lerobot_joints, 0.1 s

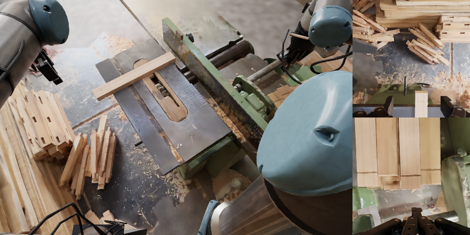R joints 64 -78 97 -110 -90 -47, 561 -376 179, 0 0 -100, -36 93 0, 1. L joints 88 -89 100 -101 -90 55, 496 370 240, 0 0 -100, 83 55 0, 75. Camera 89 -4 755, 44 0 -90, 0 -100 -1
{"right_j1.pos": 64.1, "right_j2.pos": -77.5, "right_j3.pos": 97.1, "right_j4.pos": -109.5, "right_j5.pos": -90.1, "right_j6.pos": -47.2, "right_grip.pos": 1, "left_j1.pos": 88.4, "left_j2.pos": -88.7, "left_j3.pos": 100.3, "left_j4.pos": -101.3, "left_j5.pos": -90.1, "left_j6.pos": 55.0, "left_grip.pos": 85}

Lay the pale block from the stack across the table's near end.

{"right_j1.pos": 62.7, "right_j2.pos": -76.0, "right_j3.pos": 100.7, "right_j4.pos": -114.6, "right_j5.pos": -90.1, "right_j6.pos": -50.6, "right_grip.pos": 0, "left_j1.pos": 88.4, "left_j2.pos": -88.7, "left_j3.pos": 100.3, "left_j4.pos": -101.3, "left_j5.pos": -90.1, "left_j6.pos": 55.0, "left_grip.pos": 85}
